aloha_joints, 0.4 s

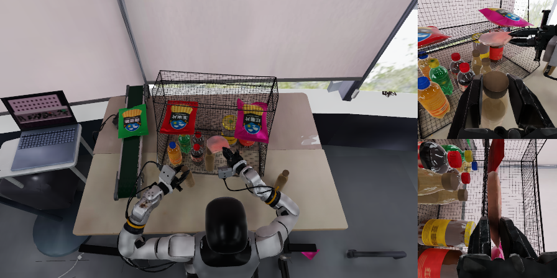R joints -48 -46 34 -26 -35 26 32, 379 -26 234, 85 51 -12, 11 5 99, 10. L joints -10 70 32 -36 -90 50 -10, 286 132 257, 73 -66 -18, -67 -74 0, 26. Camera -156 47 1129, 55 -1 -83, -4 -100 -1
[-0.176, 1.217, 0.565, -0.626, -1.567, 0.879, -0.168, 0.32, -0.840, -0.797, 0.592, -0.460, -0.612, 0.451, 0.557, 0.12]

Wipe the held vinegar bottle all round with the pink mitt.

[-0.170, 1.215, 0.567, -0.625, -1.564, 0.877, -0.163, 0.00, -0.854, -0.801, 0.587, -0.454, -0.625, 0.460, 0.556, 0.00]
